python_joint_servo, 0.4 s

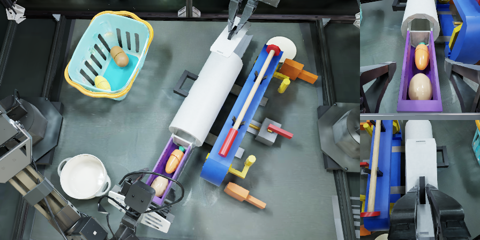R joints -49 20 -13 43 101 -111, 215 -108 218, -66 33 -67, 46 89 -1, 9. L joints -45 33 4 57 90 -131, -146 70 111, 80 -39 -46, -43 -90 1, 69. Camera -280 9 855, 36 2 -93, 2 -100 -1
right.servo_j([-0.856, 0.356, -0.227, 0.749, 1.755, -1.945])
right.gripper.move(0.009)
left.servo_j([-0.780, 0.578, 0.068, 0.999, 1.564, -2.282])
left.gripper.move(0.069)

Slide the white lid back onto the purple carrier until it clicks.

right.gripper.move(0.000)
left.servo_j([-0.787, 0.604, 0.066, 1.021, 1.580, -2.304])
left.gripper.move(0.070)
